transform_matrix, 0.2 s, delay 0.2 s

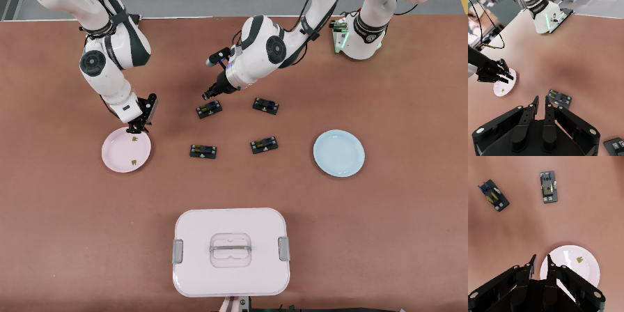R 402 -320 80, 2 10 -99, 97 -23 0, 28. L 314 -90 147, -12 -60 -79, -71 61 -36, 18. Camera 869 28 1034, -35 -3 -94, -1 100 -2
right matrix: 0.234 0.972 0.023 0.402 0.967 -0.235 0.098 -0.320 0.100 -0.001 -0.995 0.080; gripper: 0.028
left matrix: -0.699 -0.705 -0.120 0.314 -0.517 0.613 -0.598 -0.090 0.495 -0.355 -0.793 0.147; gripper: 0.018

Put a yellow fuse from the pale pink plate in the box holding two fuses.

right matrix: 0.178 0.984 0.016 0.418 0.982 -0.179 0.054 -0.364 0.056 0.007 -0.998 0.062
left matrix: -0.710 -0.695 -0.112 0.317 -0.508 0.617 -0.601 -0.089 0.487 -0.370 -0.791 0.145
